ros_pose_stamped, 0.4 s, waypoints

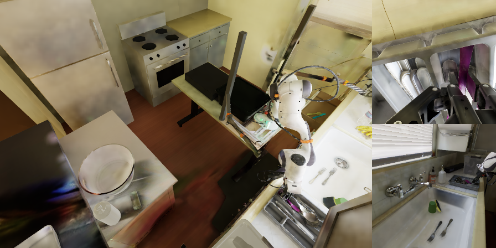R 431 -532 212, 33 -9 -94, 22 98 -2, 20. Camera 283 -1214 1348, -49 39 -78, 63 78 0
pose: {position: {x: 0.4315, y: -0.5316, z: 0.2122}, orientation: {x: 0.109, y: 0.979, z: -0.027, w: 0.171}}
gripper: {position: 0.0203}

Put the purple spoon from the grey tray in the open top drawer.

pose: {position: {x: 0.4320, y: -0.5303, z: 0.2140}, orientation: {x: 0.108, y: 0.979, z: -0.027, w: 0.171}}
gripper: {position: 0.0000}
